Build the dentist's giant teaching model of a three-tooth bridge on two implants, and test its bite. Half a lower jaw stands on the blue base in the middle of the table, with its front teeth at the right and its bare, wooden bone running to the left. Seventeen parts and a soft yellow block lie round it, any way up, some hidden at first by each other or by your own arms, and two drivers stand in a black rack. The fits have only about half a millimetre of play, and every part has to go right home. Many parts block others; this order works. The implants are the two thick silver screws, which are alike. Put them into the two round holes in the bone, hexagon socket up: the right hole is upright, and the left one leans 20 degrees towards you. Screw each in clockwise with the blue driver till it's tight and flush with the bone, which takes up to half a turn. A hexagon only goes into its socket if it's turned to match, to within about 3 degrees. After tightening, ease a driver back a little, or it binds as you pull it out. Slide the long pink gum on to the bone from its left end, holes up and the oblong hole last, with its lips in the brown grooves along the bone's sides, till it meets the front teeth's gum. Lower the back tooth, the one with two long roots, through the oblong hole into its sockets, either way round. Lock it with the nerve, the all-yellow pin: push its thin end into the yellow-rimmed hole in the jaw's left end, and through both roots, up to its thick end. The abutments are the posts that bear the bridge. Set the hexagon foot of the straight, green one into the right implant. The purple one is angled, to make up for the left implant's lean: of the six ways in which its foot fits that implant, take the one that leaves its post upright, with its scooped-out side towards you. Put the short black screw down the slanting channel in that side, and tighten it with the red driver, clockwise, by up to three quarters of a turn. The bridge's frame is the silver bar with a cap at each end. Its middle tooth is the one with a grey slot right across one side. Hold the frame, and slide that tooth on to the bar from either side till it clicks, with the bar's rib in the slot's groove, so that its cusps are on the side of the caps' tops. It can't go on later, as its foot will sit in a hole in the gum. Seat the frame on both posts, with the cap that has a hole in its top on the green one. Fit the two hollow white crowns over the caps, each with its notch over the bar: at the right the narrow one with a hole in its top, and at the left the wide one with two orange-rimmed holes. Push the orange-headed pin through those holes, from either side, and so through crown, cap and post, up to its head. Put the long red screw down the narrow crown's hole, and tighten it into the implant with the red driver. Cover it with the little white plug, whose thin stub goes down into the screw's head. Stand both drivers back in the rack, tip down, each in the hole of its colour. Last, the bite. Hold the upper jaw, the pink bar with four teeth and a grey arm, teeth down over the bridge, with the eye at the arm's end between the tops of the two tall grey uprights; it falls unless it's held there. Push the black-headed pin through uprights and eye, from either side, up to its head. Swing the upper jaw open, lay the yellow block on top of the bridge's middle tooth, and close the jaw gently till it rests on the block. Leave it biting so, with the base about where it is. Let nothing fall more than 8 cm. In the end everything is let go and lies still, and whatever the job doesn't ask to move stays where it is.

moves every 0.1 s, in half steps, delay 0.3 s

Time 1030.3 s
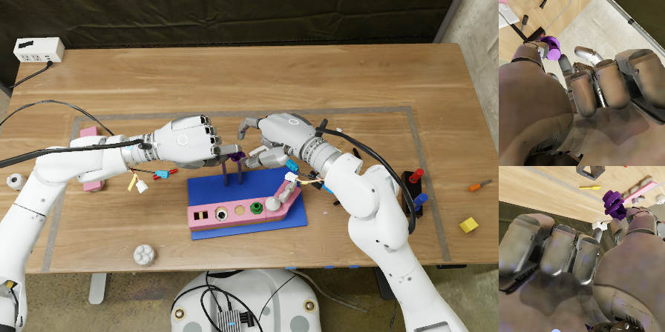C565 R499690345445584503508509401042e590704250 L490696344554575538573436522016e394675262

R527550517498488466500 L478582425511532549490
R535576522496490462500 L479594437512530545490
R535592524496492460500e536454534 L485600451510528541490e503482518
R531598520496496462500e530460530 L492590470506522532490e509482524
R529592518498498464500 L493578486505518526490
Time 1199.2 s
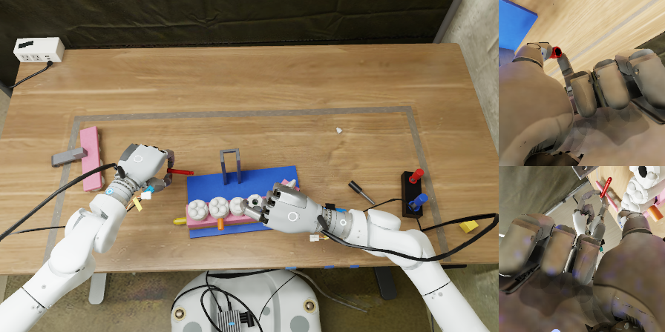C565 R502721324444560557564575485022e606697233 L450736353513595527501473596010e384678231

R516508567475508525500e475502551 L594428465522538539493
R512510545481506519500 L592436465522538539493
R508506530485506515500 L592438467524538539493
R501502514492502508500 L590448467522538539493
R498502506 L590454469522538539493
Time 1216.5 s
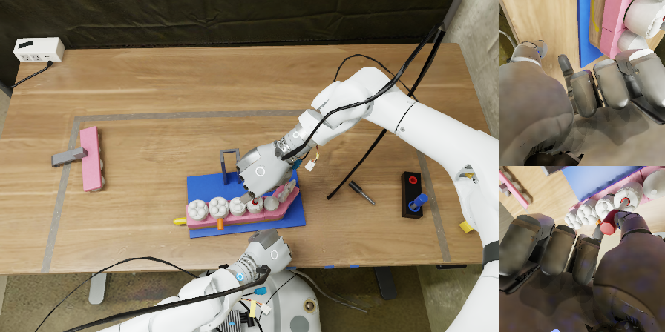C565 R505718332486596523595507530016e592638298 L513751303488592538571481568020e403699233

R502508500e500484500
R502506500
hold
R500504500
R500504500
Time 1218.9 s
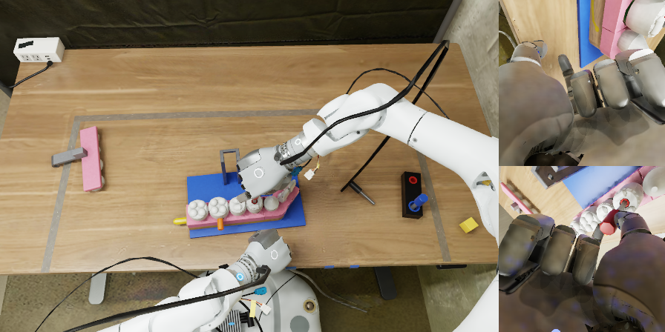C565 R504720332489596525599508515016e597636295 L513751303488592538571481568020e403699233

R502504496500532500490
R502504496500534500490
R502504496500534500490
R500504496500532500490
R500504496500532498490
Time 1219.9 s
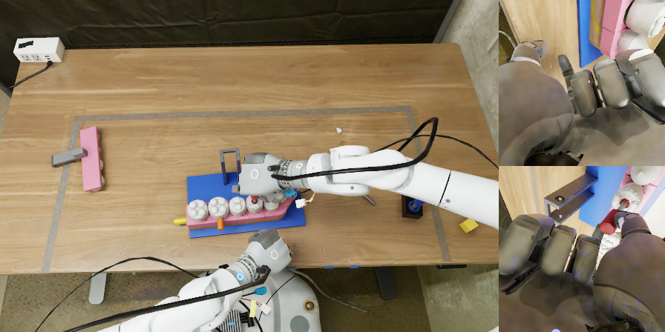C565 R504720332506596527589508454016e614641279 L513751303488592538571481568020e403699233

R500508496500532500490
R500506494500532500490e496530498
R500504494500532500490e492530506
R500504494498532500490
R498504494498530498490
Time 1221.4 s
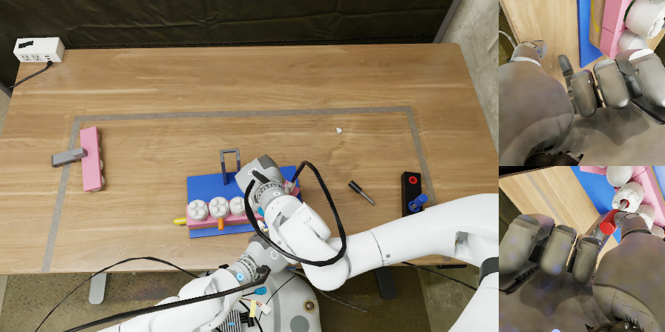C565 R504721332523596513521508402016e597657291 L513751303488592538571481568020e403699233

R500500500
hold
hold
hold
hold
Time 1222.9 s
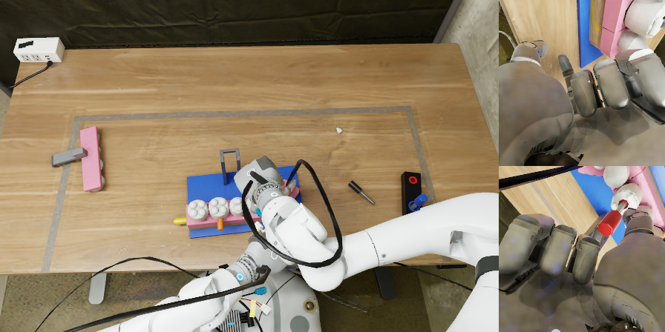C565 R504721331524596512520507402034e597657291 L513751303488592538571481568020e403699233

R509486511504462502500
R509488513504460502500
R509490515504462500500
R511490519504462500500
R509490515502462500500
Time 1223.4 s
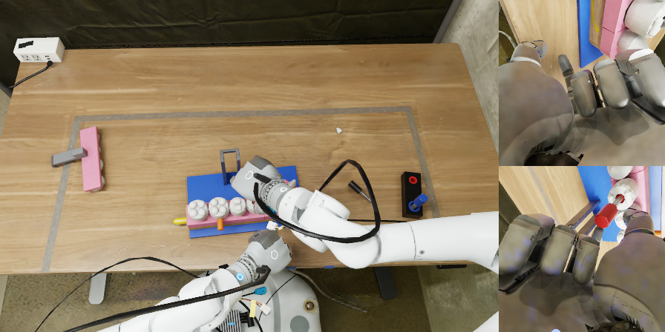C565 R503719330519596518548507413035e610652282 L513751303488592538571481568020e403699233

R509490517502462500500
R507490516504460500500
R507492516504462500500
R505494516504462500500
R501494514504460502500
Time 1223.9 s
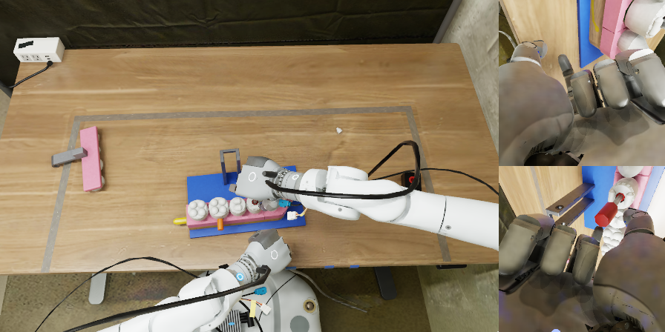C565 R504719329510597524580507441035e616645276 L513751303488592538571481568020e403699233

R501494514502460500500
R501494514502460500500
R499492514504458500500e462500542
R499500512502458500500e456504542
R495508510502460502500
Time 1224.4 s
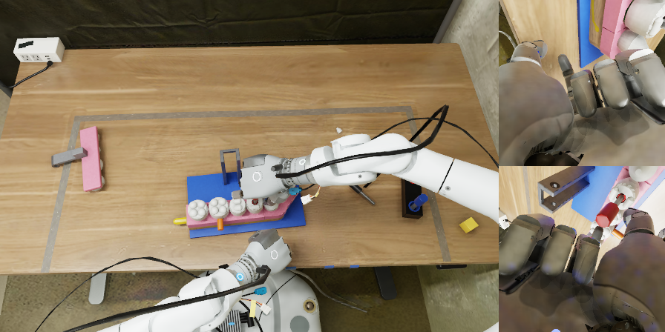C565 R505719330499596526596508475035e611641282 L513751303488592538571481568020e403699233

R498514506502460500500
R498512504500458500500
R496506504500476500500
R494500504
hold
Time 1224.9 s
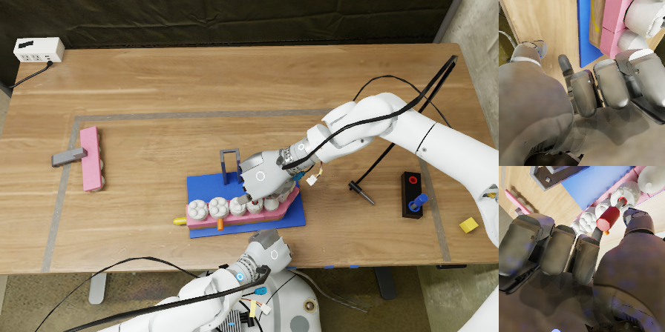C565 R506721331489596525599508514035e601641292 L513751303488592538571481568020e403699233

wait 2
R498500504
R498500508
R498500506500500498464
R500500502500500498464
R500500502500500500486
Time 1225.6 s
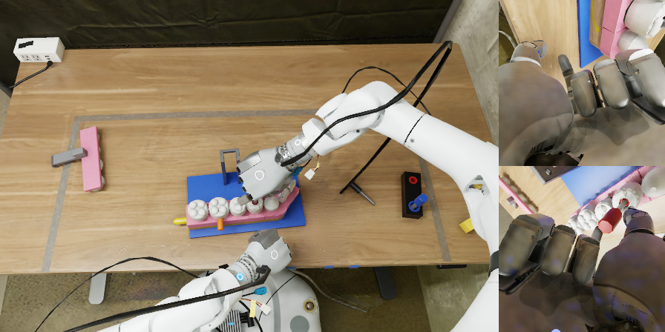C565 R505721332487596525598508520035e596641295 L513751303488592538571481568020e403699233

R500500502500500500486
R500500502500500500486
hold
hold
hold
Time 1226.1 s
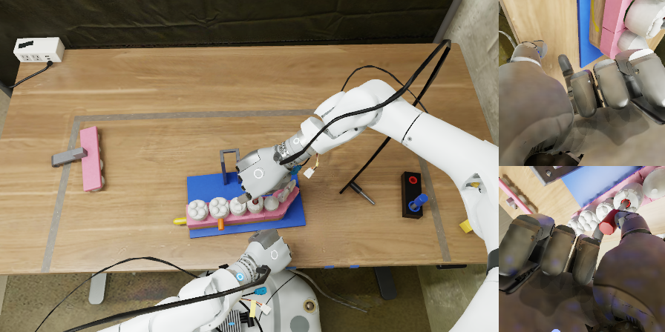C565 R504721332488596524598507520017e595641295 L513751303488592538571481568020e403699233

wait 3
R500500500500506500490
R500502500500510500490
R502506500500514500490
R502510498500520500490
R502508498500526500490
R504508500500528500490
R504506498500530500490
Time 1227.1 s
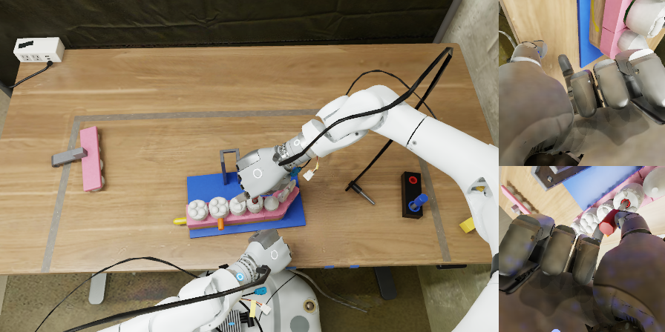C565 R504721332490596525599507512017e598642294 L513751303488592538571481568020e403699233

R504504498500534500490
R504504498500534500490
R504502498500534500490
R504502498498534500490
R504502496498534500490
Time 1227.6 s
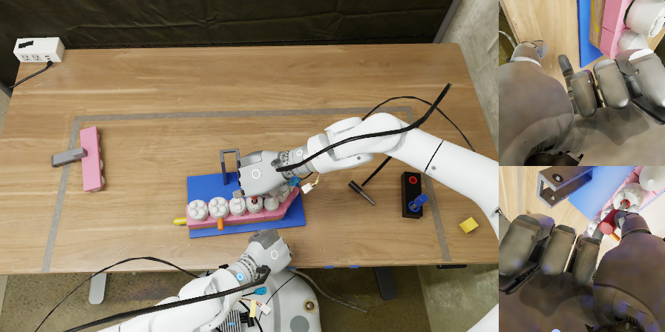C565 R504721332497596527599508485017e607643286 L513751303488592538571481568020e403699233

R504506496500534500490
R502510496500532500490
R502508496498532500490
R504506496498534500490
R504502494498534500490
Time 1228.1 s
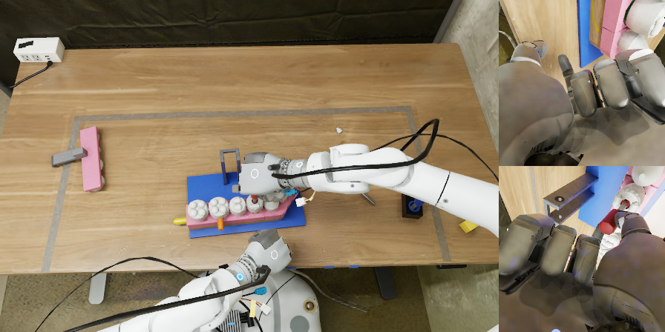C565 R504721333505596527589508456017e614646279 L513751303488592538571481568020e403699233

R502502494498534500490
R502502494500534500490
R500506492500532500490
R500510492498532500490
R498512494498532500490
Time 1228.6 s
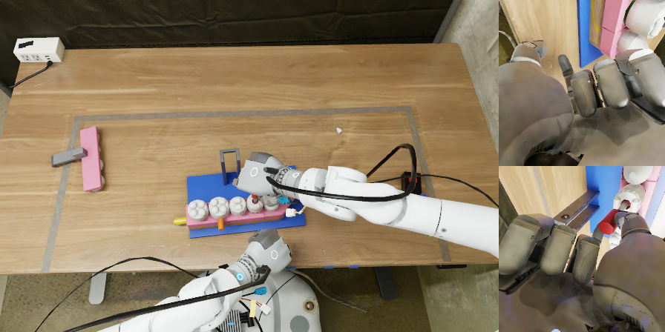C565 R505721333513596524571508430017e615649276 L513751303488592538571481568020e403699233

R498512494498532498490
R498508492498532500490e467544520
R500504492498532500490e463544522
R500506492498532500490
R498508494498528500490
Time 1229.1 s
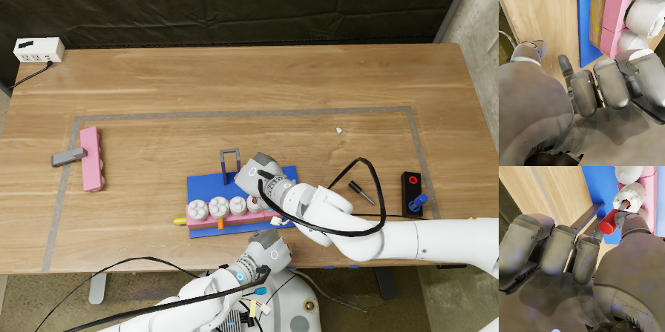C565 R505721333519596520547508412017e610656279 L513751303488592538571481568020e403699233

R496512494498526500490
R498510494498514500490
R498510494
R500508496
R500506496
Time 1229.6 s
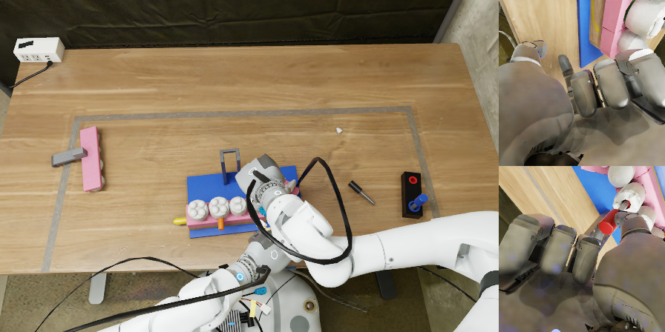C565 R505721333523596514523509403017e601664286 L513751303488592538571481568020e403699233

R500500500500500500490
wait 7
R500502500500500500523
R500500500500500500523
R500494500500500500516
R500488498
R498484498500482500500e531468490
R498484500500464500500e560452467
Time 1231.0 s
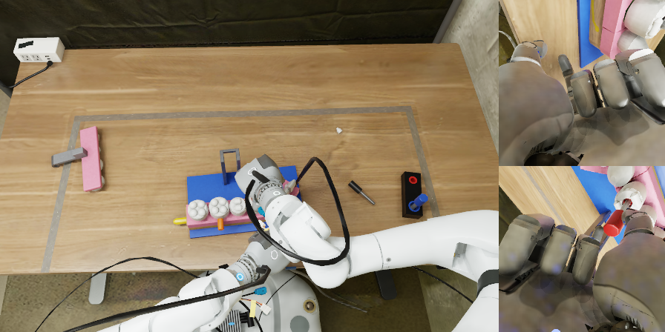C565 R505722333523596514523509403033e601663286 L513751303488592538571481568020e403699233

R508482508502460500500
R509486513502462502500
R509490513502462500500
R511492515502462500500
R509490515502462500500
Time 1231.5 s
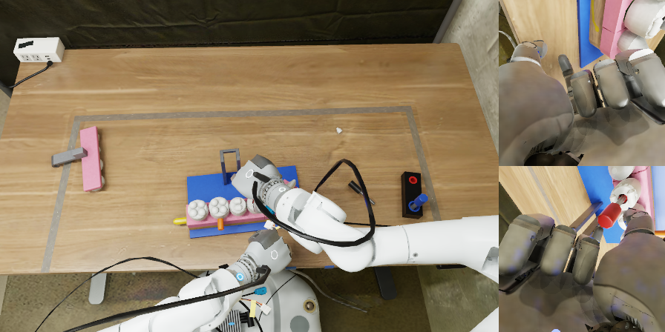C565 R503720331520596518544507411035e608657281 L513751303488592538571481568020e403699233

R509490517502462500500
R507490514502460500500
R507492514504462500500
R505492514504462500500
R501494510502460500500
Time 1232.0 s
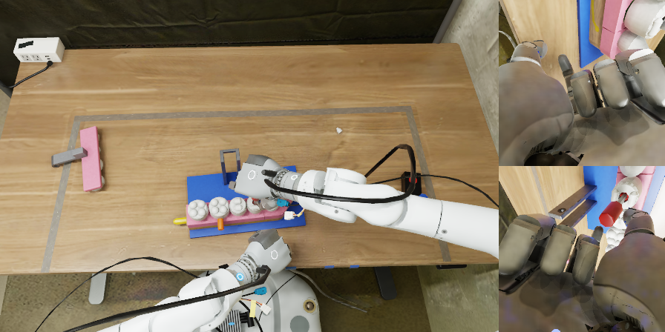C565 R503720331510597524577508437035e615648276 L513751303488592538571481568020e403699233

R501492514502460500500
R499492514502460500500
R499492512502458500500
R497494510502458500500e458502544
R497500510502460500500e452508543
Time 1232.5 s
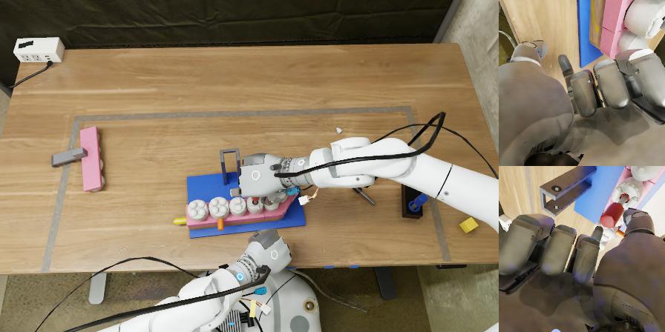C565 R504720331501597526594508467035e613645280 L513751303488592538571481568020e403699233

R494506508502460502500
R496510504500458500500
R494508504500458500500
R492502506500478500500
R492496504
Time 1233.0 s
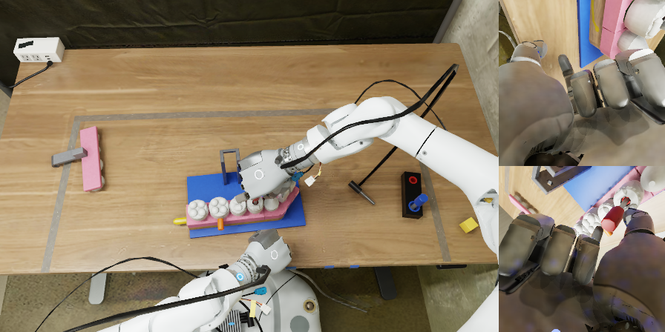C565 R504720331490596525599509505035e602645291 L513751303488592538571481568020e403699233

R498496502
hold
hold
hold
hold
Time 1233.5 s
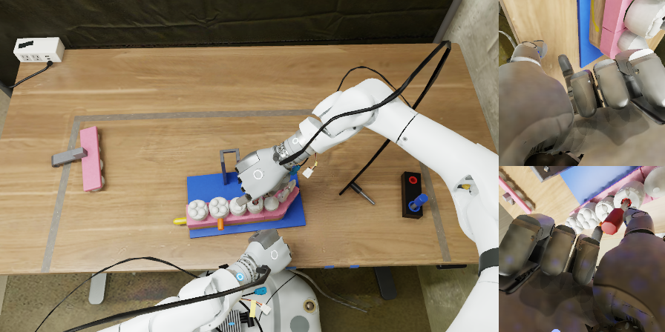C565 R504722332486596523597509523035e594645296 L513751303488592538571481568020e403699233

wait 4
R504500500506494500500
R510500501514488499500
R506498500510492499464
R500498498502498500464
R500500500500500502487
R500500500500500500487
R500502500500500500487
hold
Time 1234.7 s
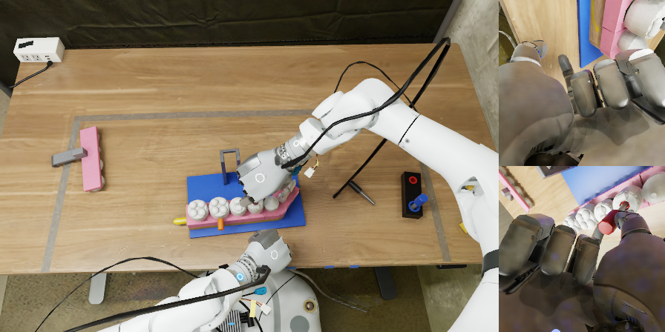C565 R505722332486595528596506528016e595644295 L513751303488592538571481568020e403699233

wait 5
R500500500500504500490
R500502500500510500490
R502506500500516500490
R502508500500518500490
R502508498500524500490
R502506498500528500490
